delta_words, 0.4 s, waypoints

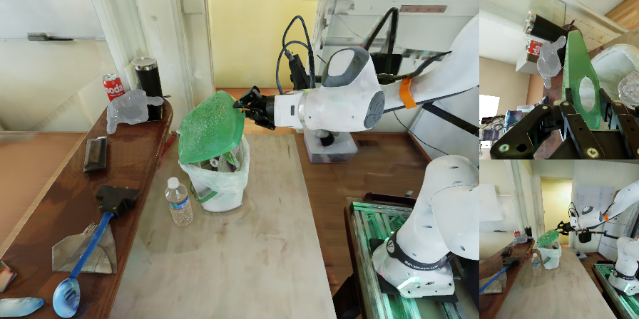R 4 387 600, -72 37 58, 49 87 7, 34. Camera 726, 0 69 72, 100 0 0

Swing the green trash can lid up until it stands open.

R right 2 down 1 away 2 tipaway 0 close 33
